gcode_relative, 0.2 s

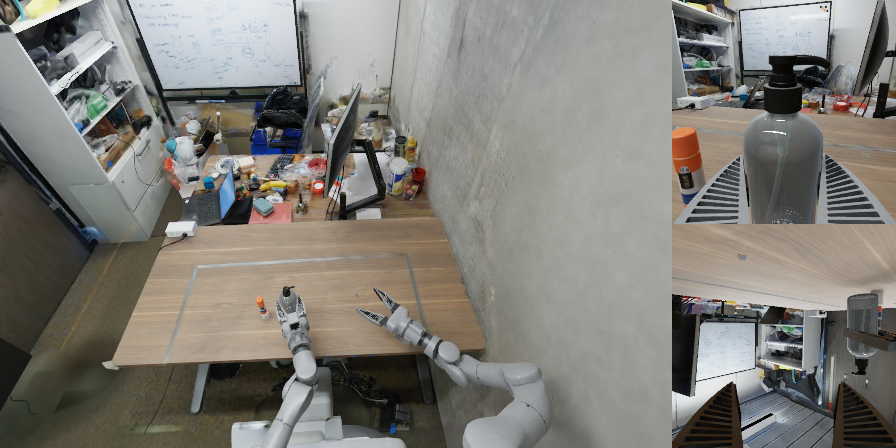R 597 -95 171, 70 72 -1, -72 70 -2, 101. L 644 219 120, 94 26 -21, 27 -96 1, 76. Camera -41 43 1286, 68 -2 -73, -5 -100 -2

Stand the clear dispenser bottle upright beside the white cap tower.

T1 G91 G1 X0.0 Y0.0 Z0.0 A0.0 B0.0 C0.0 S103.4
T2 G91 G1 X-0.2 Y2.0 Z-15.0 A-0.3 B1.3 C0.0 S65.5
